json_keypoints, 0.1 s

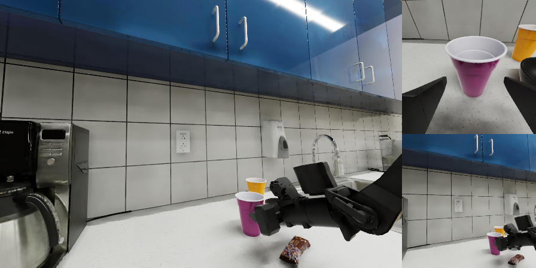R 429 69 80, 93 16 -34, 16 -99 -1, 86. Camera 51 407 286, 93 -35 8, -35 -94 -2
{"arm": {"points": [317.6, 50.4, 120.2, 420.4, 121.3, 80.3, 437.7, 17.0, 79.4]}}

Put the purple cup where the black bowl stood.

{"arm": {"points": [348.5, 54.2, 110.3, 451.1, 125.5, 70.4, 468.5, 21.0, 69.2]}}
